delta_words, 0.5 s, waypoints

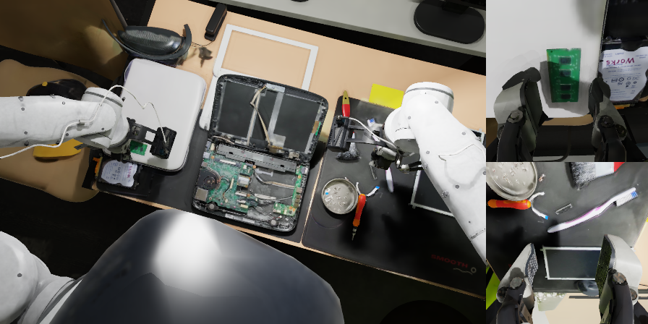R 294 872 178, 0 100 0, 25 0 97, 60. L -279 988 213, 0 100 0, -27 0 -96, 44. Camera 1045, 0 99 17, 100 0 0

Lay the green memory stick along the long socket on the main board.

R right 0 close 1 L right 1 down 8 tipaway 0 open 1
